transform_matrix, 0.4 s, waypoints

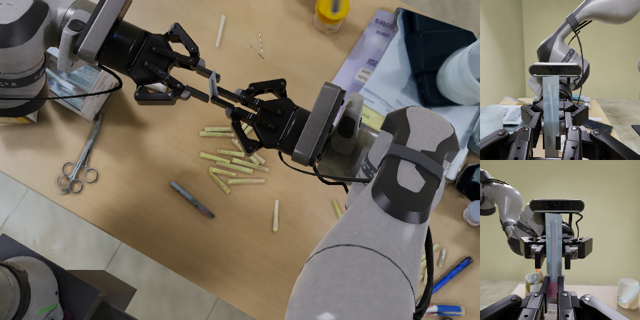R 457 113 290, -6 100 0, 100 6 0, 12. L 453 137 320, 6 -100 -1, -100 -6 1, 31. Camera 240 -39 1095, 18 10 -98, 48 -87 0
right matrix: 0.005 0.998 -0.059 0.457 -0.003 0.059 0.998 0.113 1.000 -0.004 0.003 0.290; gripper: 0.012
left matrix: 0.006 -0.998 0.059 0.453 -0.010 -0.059 -0.998 0.137 1.000 0.005 -0.011 0.320; gripper: 0.031

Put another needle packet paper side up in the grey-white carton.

right matrix: 0.003 0.998 -0.059 0.457 -0.003 0.059 0.998 0.113 1.000 -0.003 0.003 0.290; gripper: 0.000
left matrix: 0.005 -0.998 0.060 0.456 -0.013 -0.060 -0.998 0.130 1.000 0.004 -0.013 0.319; gripper: 0.032
